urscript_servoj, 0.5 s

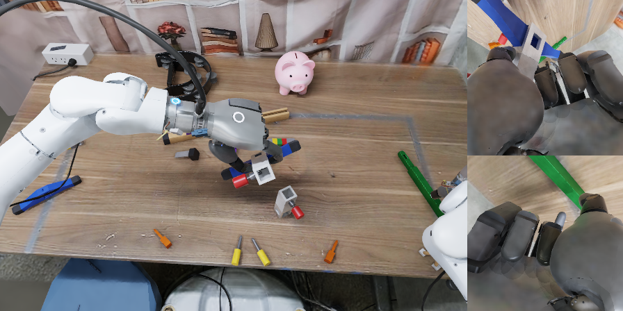R joints -65 -47 -5 -116 -64 -67 55, 466 -508 73, 6 -1 -100, -42 91 -3, 30, tips -38 -145 234, -37 -184 234, -9 -140 134, 11 -142 126, 27 -153 114. L joints 10 46 48 -100 34 -50 -18, 440 -46 238, 6 -32 -95, 30 -90 32, 31, tips -40 149 227, -40 189 228, -13 148 138, 9 151 137, 24 157 119. Camera 111 -3 786, 53 2 -85, 3 -100 0
servoj([-1.1265, -0.8143, -0.0862, -2.0295, -1.1226, -1.1728, 0.9586]) # right
rq_move(174) # right
set_thumb([-0.038, -0.145, 0.234]) # right
set_index([-0.037, -0.184, 0.234]) # right
set_middle([-0.009, -0.140, 0.134]) # right
set_ring([0.011, -0.142, 0.126]) # right
set_little([0.027, -0.153, 0.114]) # right
servoj([0.1761, 0.8042, 0.8399, -1.7438, 0.5965, -0.8787, -0.3212]) # left
rq_move(172) # left
set_thumb([-0.040, 0.149, 0.227]) # left
set_index([-0.040, 0.189, 0.228]) # left
set_middle([-0.013, 0.148, 0.138]) # left
set_ring([0.009, 0.151, 0.137]) # left
set_little([0.024, 0.157, 0.119]) # left

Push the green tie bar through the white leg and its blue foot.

servoj([-1.0377, -0.7424, -0.1217, -1.9164, -1.2591, -1.1803, 1.0669]) # right
rq_move(167) # right
set_thumb([-0.037, -0.145, 0.234]) # right
set_index([-0.036, -0.183, 0.234]) # right
rq_move(255) # left
